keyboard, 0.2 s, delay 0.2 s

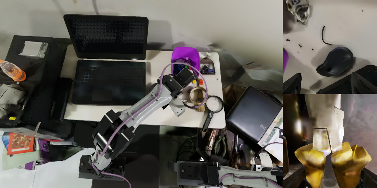R 582 959 -80, -6 100 1, 99 6 -9, 59. L 129 772 256, 10 97 20, -76 21 -61, 59. Camera 1003, 1 94 33, 100 -1 0

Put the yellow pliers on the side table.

R> f3 x5 L> d26 f15 w3 k1 e7 j3 z8
